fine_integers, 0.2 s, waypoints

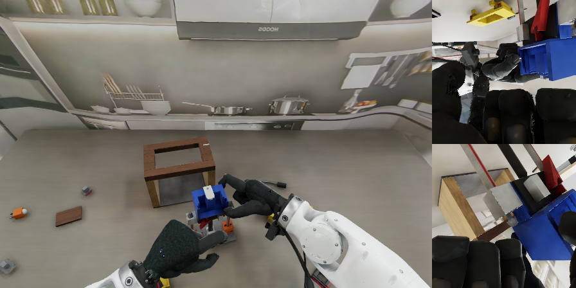R 444 -28 160, -23 93 -29, -97 -24 1, 47, tips -29 -119 182, -27 -182 182, -15 -132 119, 0 -126 108, 13 -127 98. L 315 -12 183, 5 -85 -52, 83 -26 49, 18, tips -7 142 186, -7 168 180, -9 142 118, 2 139 106, 16 129 87. Camera 96 -6 694, 72 1 -69, 3 -100 1
44407,-2798,16043,-16263,12857,12143,4710,-2926,-11881,18205,-2703,-18228,18230,-1480,-13202,11895,-22,-12647,10752,1253,-12746,9803,31478,-1219,18278,18975,10520,-5250,1766,-701,14162,18645,-720,16812,18026,-918,14190,11787,193,13906,10603,1619,12915,8693

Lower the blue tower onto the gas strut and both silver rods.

44407,-2787,16076,-16261,12857,12143,6841,-3583,-11449,18258,-3142,-18762,18328,-1477,-13201,11898,-23,-12647,10751,1258,-12745,9810,31453,-1212,18256,18978,10513,-5246,1909,-668,14205,18629,-701,16779,18004,-920,14190,11786,192,13906,10602,1617,12915,8691
